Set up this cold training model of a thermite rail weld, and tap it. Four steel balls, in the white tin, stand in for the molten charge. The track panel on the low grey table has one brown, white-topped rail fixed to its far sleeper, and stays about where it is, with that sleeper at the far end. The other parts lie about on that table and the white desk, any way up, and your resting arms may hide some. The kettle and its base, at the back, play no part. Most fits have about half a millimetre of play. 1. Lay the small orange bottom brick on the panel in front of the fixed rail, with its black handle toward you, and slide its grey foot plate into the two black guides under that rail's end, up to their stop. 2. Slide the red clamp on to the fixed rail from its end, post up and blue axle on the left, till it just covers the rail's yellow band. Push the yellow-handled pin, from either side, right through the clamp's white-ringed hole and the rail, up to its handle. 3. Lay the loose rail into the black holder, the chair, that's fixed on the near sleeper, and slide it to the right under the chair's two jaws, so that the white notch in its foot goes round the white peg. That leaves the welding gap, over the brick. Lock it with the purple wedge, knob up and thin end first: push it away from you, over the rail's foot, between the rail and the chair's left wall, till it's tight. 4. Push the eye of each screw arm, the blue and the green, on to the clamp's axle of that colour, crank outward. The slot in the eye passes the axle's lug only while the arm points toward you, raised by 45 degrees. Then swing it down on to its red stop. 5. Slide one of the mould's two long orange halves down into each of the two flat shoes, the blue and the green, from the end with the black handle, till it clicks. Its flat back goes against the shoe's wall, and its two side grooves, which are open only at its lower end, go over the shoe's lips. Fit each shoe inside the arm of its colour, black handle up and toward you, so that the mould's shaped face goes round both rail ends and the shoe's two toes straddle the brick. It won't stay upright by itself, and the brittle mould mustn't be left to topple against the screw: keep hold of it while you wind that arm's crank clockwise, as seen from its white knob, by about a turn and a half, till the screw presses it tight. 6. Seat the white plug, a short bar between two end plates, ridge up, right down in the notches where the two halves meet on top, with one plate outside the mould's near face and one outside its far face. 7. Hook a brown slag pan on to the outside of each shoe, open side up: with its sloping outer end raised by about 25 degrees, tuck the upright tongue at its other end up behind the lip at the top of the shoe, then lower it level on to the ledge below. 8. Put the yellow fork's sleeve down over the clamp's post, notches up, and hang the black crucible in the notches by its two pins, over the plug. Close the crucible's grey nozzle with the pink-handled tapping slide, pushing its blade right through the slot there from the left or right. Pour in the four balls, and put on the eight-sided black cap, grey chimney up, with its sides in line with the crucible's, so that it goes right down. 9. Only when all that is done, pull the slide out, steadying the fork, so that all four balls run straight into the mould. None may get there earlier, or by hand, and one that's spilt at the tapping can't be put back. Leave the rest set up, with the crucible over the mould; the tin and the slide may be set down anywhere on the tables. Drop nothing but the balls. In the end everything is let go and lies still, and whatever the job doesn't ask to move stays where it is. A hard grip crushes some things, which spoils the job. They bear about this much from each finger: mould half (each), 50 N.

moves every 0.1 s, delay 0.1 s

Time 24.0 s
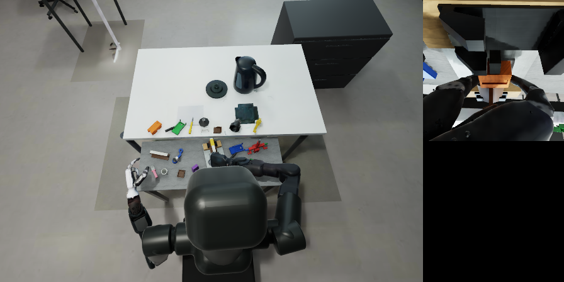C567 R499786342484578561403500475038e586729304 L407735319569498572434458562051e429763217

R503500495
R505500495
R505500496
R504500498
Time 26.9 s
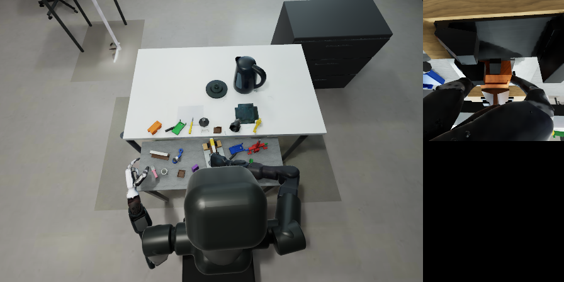C567 R500787341492579561401502484038e586731302 L407735319569498572434458562051e429763217

R501499504501495500490
R502498506501495500490
R501498506501495500490
R501498506501497500490
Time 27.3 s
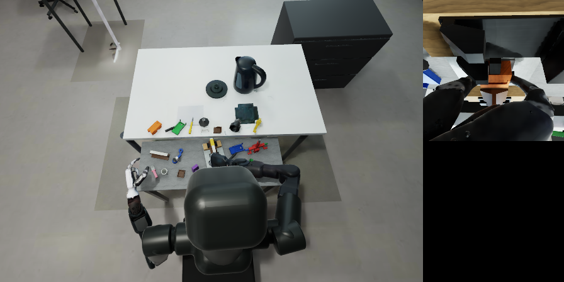C567 R500788342487579560402501478038e586730303 L407735319569498572434458562051e429763217

R501498505
R500498504
R500498504
R499498504
R500498504
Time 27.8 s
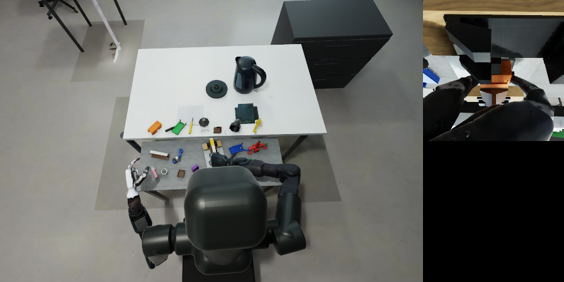C567 R500788342486579559403501476038e586729304 L407735319569498572434458562051e429763217

R500498504
R500498503
R500498503
R501498503
R500498503
R500498503
R500498503
R501499503
R500499503
R500498503
R501499503
R500499502
R500499502
R500499502
R500499502
R500499502
R500499502
R500499502
R499498505
R497498507
R496498508
R496498509
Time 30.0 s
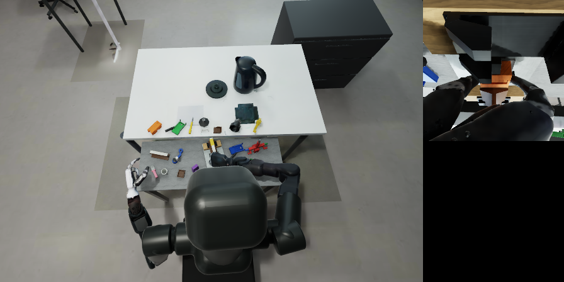C567 R499788343486579560403501475038e585729304 L407735319569498572434458562051e429763217

R497498509
R498498509
R498498509e495493507
R499498507e497493507
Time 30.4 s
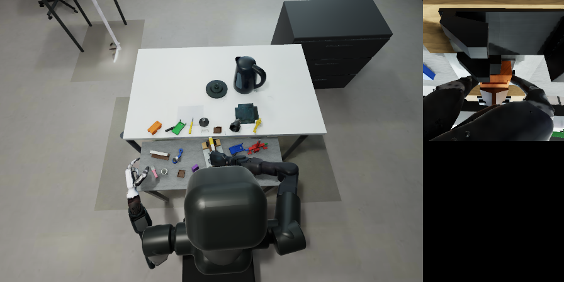C567 R498788345486579560403501475038e584728305 L407735319569498572434458562051e429763217

R499498504
R499498501
R499498501
R499498501
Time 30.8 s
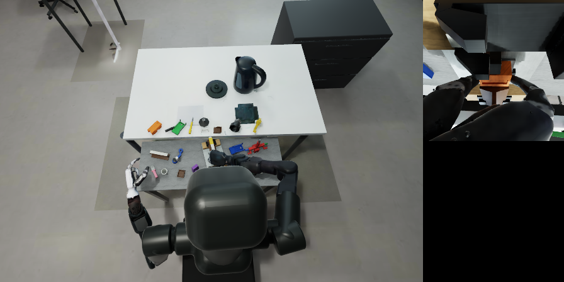C567 R498788346486579560403502475038e583727307 L407735319569498572434458562051e429763217

R499498501
R499498501
R499498501
R499498501
R499498501
R499498501
R500498501
R500498501
R498498501500499501490
R497498500
R497498501500498501490
R496497500
R499499501
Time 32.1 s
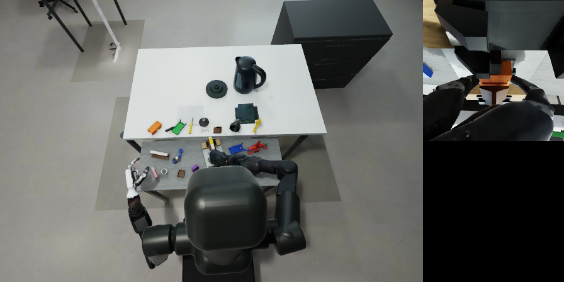C567 R498788347485579560403502474038e583726307 L407735319569498572434458562051e429763217

R502501500
R500499501e499494504
R496497500e497494505
R496497500
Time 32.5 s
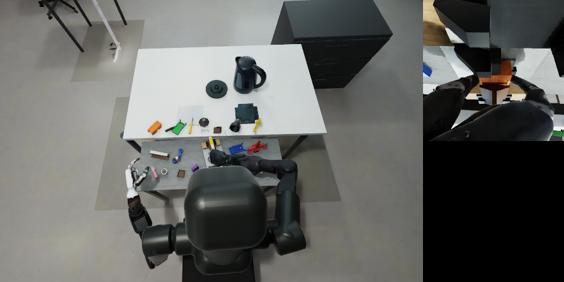C567 R498788348485578560403501474038e582726308 L407735319569498572434458562051e429763217

R496497500
R500499500
R502501500
R502502499499499500490
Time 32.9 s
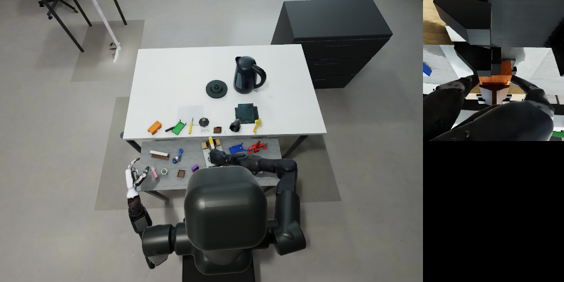C567 R498788348485579560404502473038e582725308 L407735319569498572434458562051e429763217

R498499500
R495497501499500501490
R496497500
R498498500
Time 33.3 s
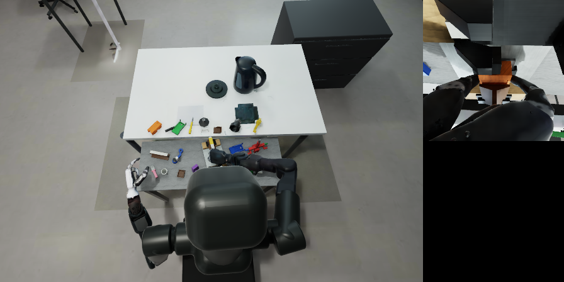C567 R498788348485579560404502473038e581725309 L407735319569498572434458562051e429763217

R498498501
R498497501
R498497501
R498498501
R498498500
R498497501
R498498501
R498498501
R498497500
R499498500
R499498501
R499498502
R499499503
R499499503
R499499505
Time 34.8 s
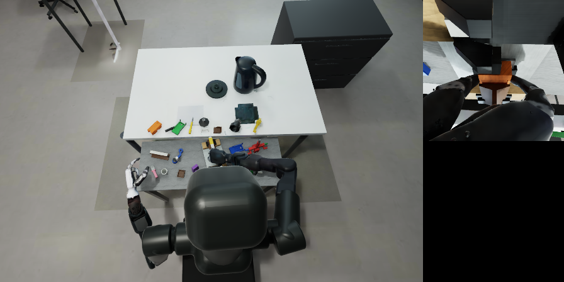C567 R498788349485579559404501473038e581724309 L407735319569498572434458562051e429763217

R499499504
R499499503
R500499503
R500499503
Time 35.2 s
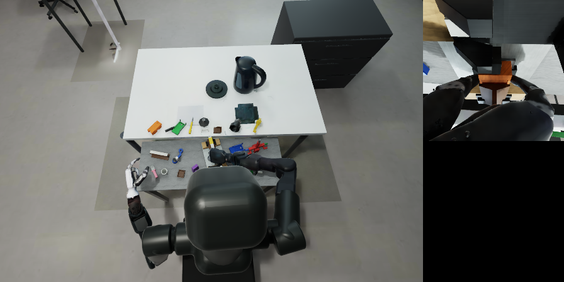C567 R497788349484579559404501473038e581724309 L407735319569498572434458562051e429763217

R499499502
R499499503
R500499503
R500499503
R500499502
R500499502
R499499503
R499499503
R500499503
R500499501
R500500500500500500490
R500500500500500500521
R500500500500500500521
R500500500500500500516
R499504493498498500505
R500510487497497499500
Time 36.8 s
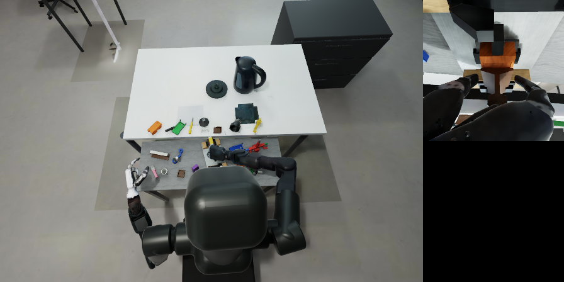C567 R497784354485577562403501475047e581723310 L407735319569498572434458562051e429763217

R501510488497498499500
R500507491
R500503496
R499501498
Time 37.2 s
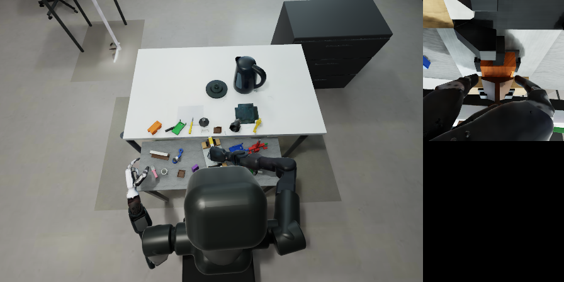C567 R498786351485578561403501474047e581724309 L407735319569498572434458562051e429763217

R500497496
R501494494
R502488491
R503485489
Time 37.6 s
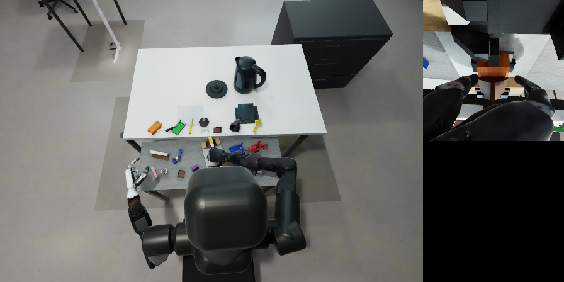C567 R497785349484578560404501473047e582723309 L407735319569498572434458562051e429763217

R512483490
R521482492
R529485497
R529488500
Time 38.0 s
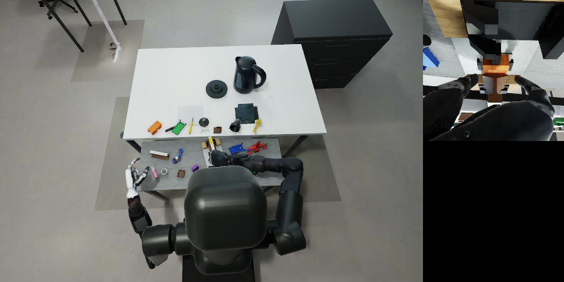C567 R501780343483579559404501471047e588721308 L407735319569498572434458562051e429763217

R526491502
R516494502
R513495502
R511495500e509490500
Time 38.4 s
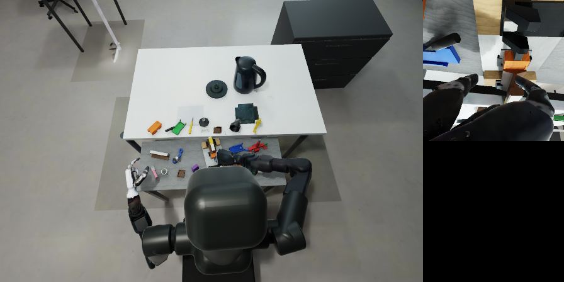C567 R508777344484579560404502473048e594717307 L407735319569498572434458562051e429763217

R511495500e509489500
R511495501
R510494502
R509494502
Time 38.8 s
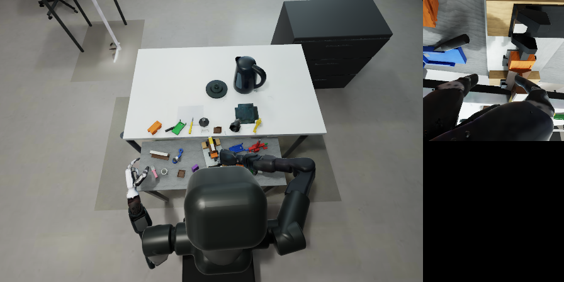C567 R512776343484579559404501472048e597715306 L407735319569498572434458562051e429763217

R509495501
R508496501
R505497502
R503499502
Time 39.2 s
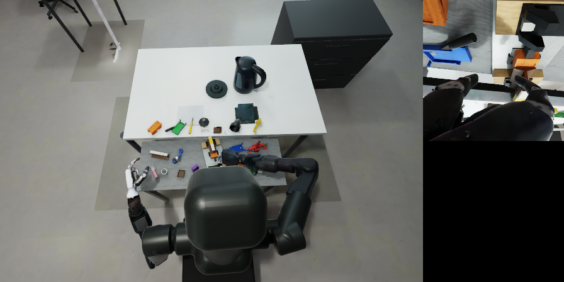C567 R514775343484579560404501473048e600713306 L407735319569498572434458562051e429763217

R501499502
R501499502
R501499501
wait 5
R509500501503504499500
R518501501505507498500
R528502501507511497500
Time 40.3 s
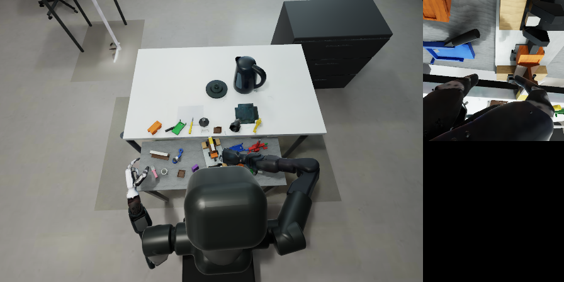C567 R516773344486577563403502476048e601713305 L407735319569498572434458562051e429763217

R535504500508513497500
R536504501509514498491
R536505501509514498491
R531507498508514499500e514524469
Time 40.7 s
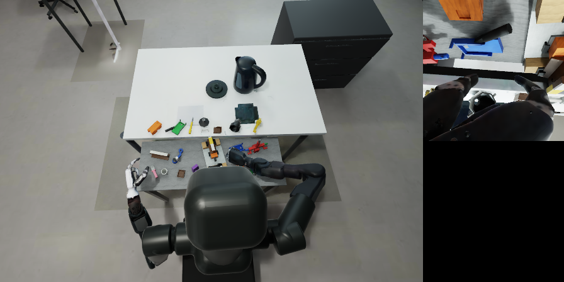C567 R528773347500568574400507493047e607716298 L407735319569498572434458562051e429763217

R527507495509514500500e511531465
R528509491508515501500
R530511488506515500500
R531507493507514499500
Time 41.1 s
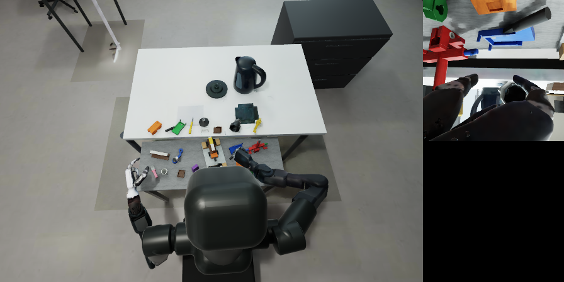C567 R538773349515555582401506514045e611723288 L407735319569498572434458562051e429763217

R533502499508514498500e505524465
R523503499504509499500e502523468
R522509498502509500500
R519511499502508500500
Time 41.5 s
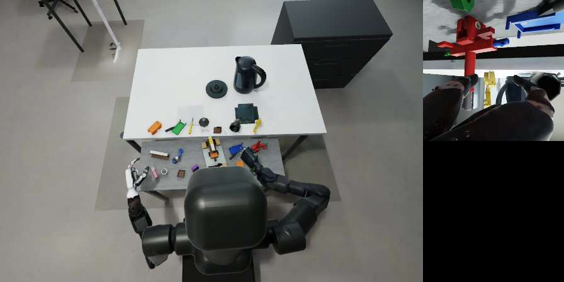C567 R549771351528546584405505530045e613730279 L407735319569498572434458562051e429763217

R518507503503508500500
R516503505504506500500e495519479
R512503504503505500500e493521477
R510509499501505501500
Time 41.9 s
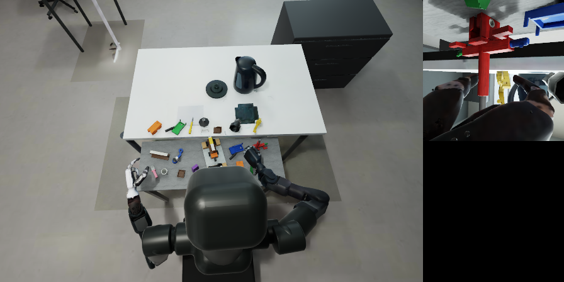C567 R556772354536541584408503538045e613734274 L407735319569498572434458562051e429763217

R506512497
R505508500501502501500
R506504502502502501500e490517483
R505503503502502501500e488519481
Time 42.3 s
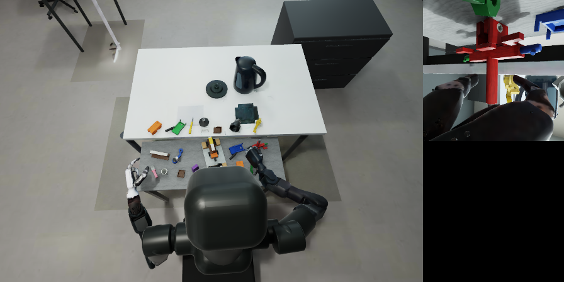C567 R559774354538540583409502541045e612738269 L407735319569498572434458562051e429763217

R505508499500503502500
R501509496
R499505497
R499502499
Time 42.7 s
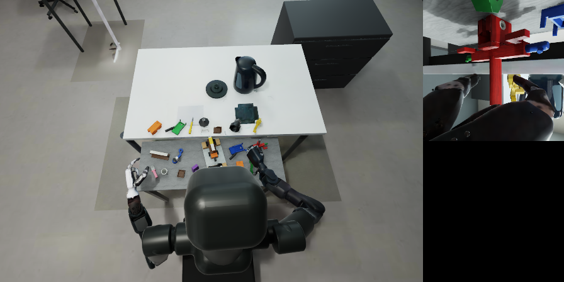C567 R560775355540540583410500544045e609742265 L407735319569498572434458562051e429763217

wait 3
R499501506
R500502512501501500500
R503503514e490509501
R503502513e490509499
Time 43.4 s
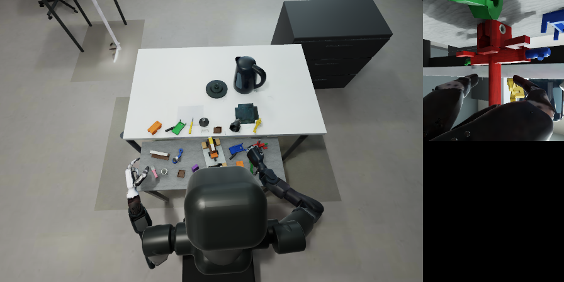C567 R561777356540540582410501544045e609742266 L407735319569498572434458562051e429763217

R504503509
R504505506
R502504503
R500501502e494506495
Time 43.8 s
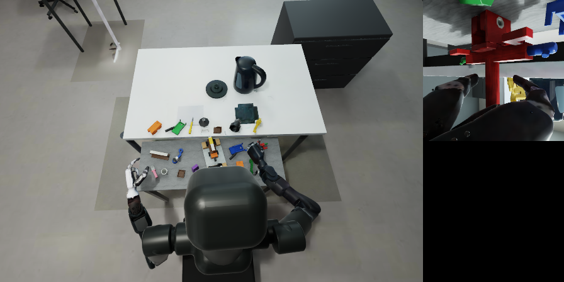C567 R562777361541538583410500544045e606745266 L407735319569498572434458562051e429763217

R499500501500500500460e494507494
R499500500500500501460
R499502498499500501486
R499502498499500500489
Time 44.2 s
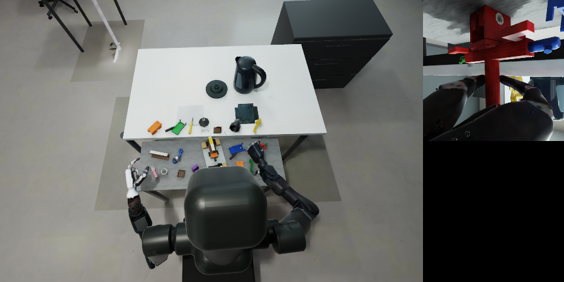C567 R562776362541538583410499545016e604746265 L407735319569498572434458562051e429763217

R499501499500500500489
R499501499500499500489e496505495
Re495505494
R500501498
R501498499499500499490
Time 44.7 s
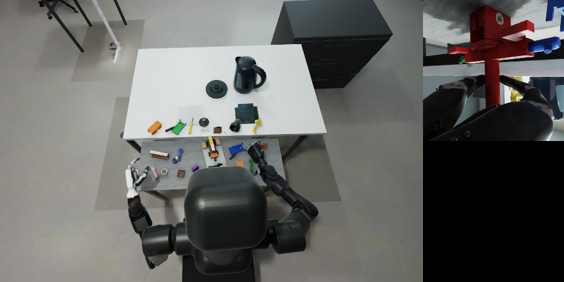C567 R562776361541538583410499544016e604747264 L407735319569498572434458562051e429763217

R502495500
R502489500
R503484501
R503476503
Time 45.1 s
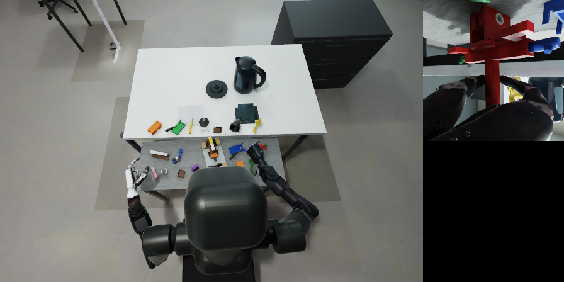C567 R561776360540540582410501544016e604746264 L407735319569498572434458562051e429763217

R503473503
R504478504
R504484505
R504491504
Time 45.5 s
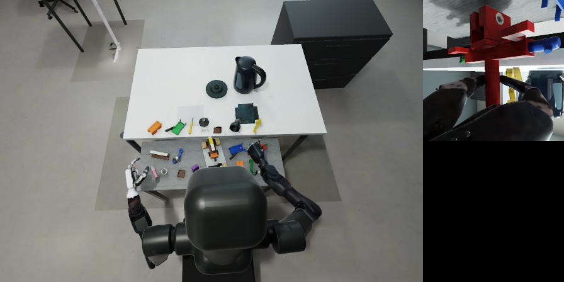C567 R561771359540540582410501543016e607745264 L407735319569498572434458562051e429763217

R503492504
R503493504
R503493504
R502494503
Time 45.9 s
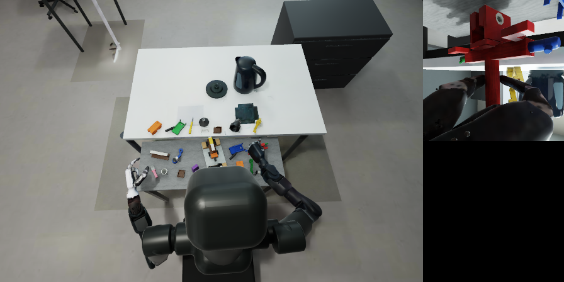C567 R562770359540540582410501543016e607744264 L407735319569498572434458562051e429763217

R501496502
R500498501
hold
hold
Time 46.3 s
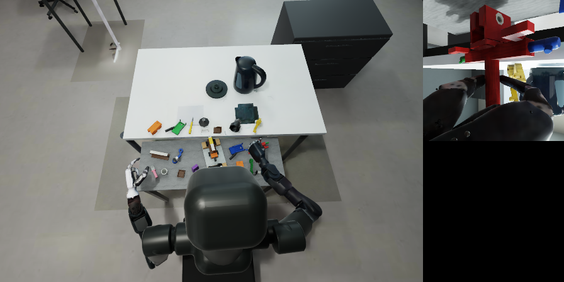C567 R562769360541539582410500544016e606744264 L407735319569498572434458562051e429763217

hold
R486499497499500500490
R473499495498500500490
R461496493
R454495492499498501490
R458495493499498501490
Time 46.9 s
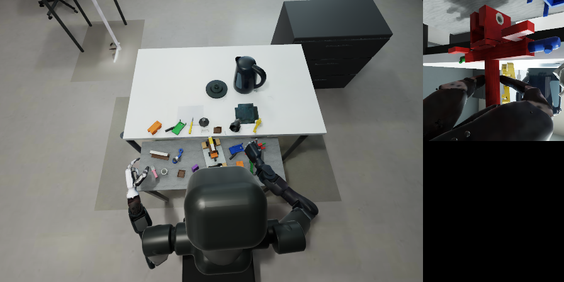C567 R557768359543540581411503545016e604746265 L407735319569498572434458562051e429763217

R458495494
R458495494
R459495494
R458494494e477506515
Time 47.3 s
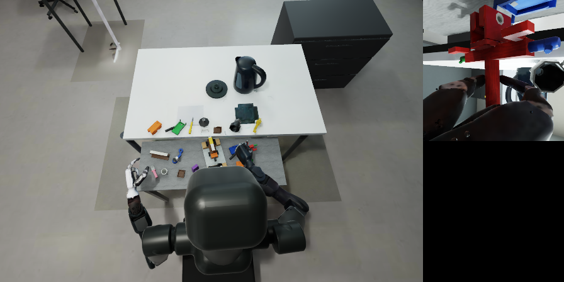C567 R543767356543540581411504545016e596750268 L407735319569498572434458562051e429763217

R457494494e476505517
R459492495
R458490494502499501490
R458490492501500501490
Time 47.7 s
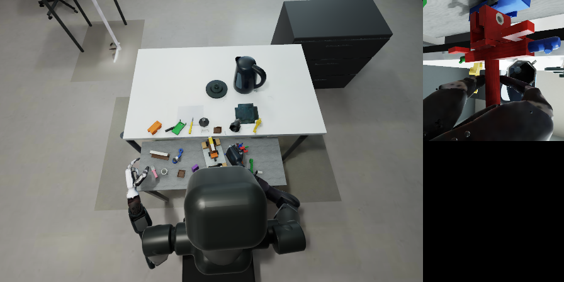C567 R528765352542540581411504545016e586753273 L407735319569498572434458562051e429763217

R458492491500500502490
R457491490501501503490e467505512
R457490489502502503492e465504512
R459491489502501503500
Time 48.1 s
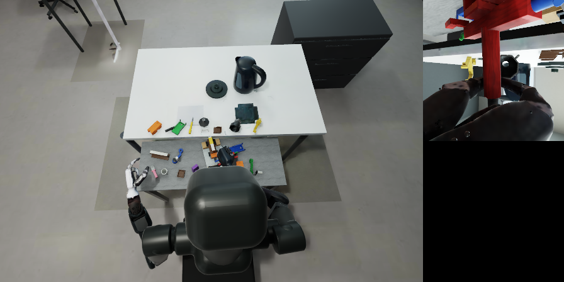C567 R516762349545538581412503548000e575756275 L407735319569498572434458562051e429763217

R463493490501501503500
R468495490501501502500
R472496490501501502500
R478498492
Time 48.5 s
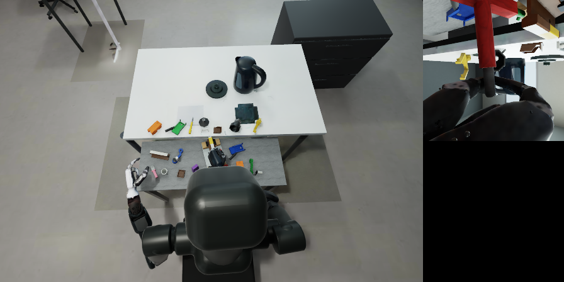C567 R505758345546537581413500550000e564757276 L407735319569498572434458562051e429763217

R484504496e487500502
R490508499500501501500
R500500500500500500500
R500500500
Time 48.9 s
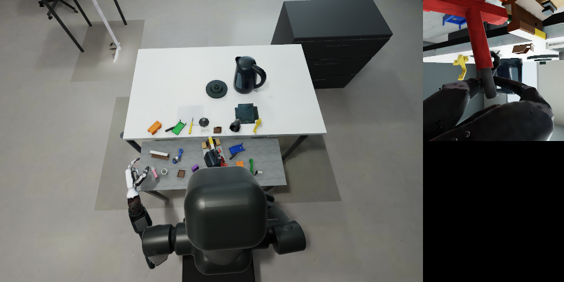C567 R500759344546537581414498551000e559758276 L407735319569498572434458562051e429763217

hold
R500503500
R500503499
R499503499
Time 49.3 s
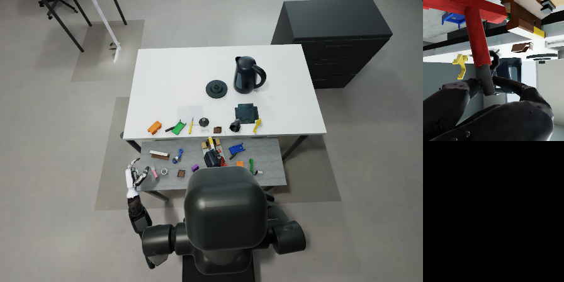C567 R500758344546537581414498550000e559757277 L407735319569498572434458562051e429763217

R502503499500501500514
R504503499500501500509
R506502499500500500514
R507502499500500500511
R508502498499500500517
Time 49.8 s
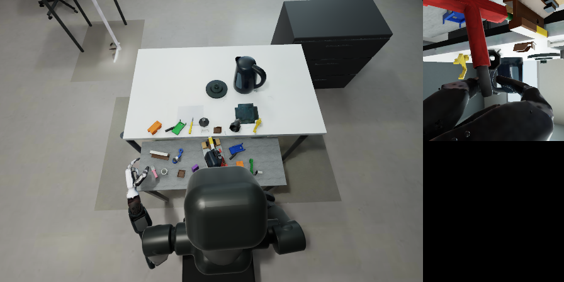C567 R501758345547536581414498551009e560757277 L407735319569498572434458562051e429763217

R508502498499500500514
R508502498499500500519
R509503498499500500514
R509503498499500500520
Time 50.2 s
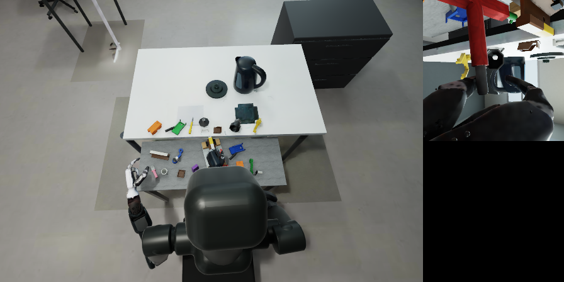C567 R504758344546536581414497551029e563757276 L407735319569498572434458562051e429763217

R509503498499500500515
R506503498499500500509
R502503498
R500498498
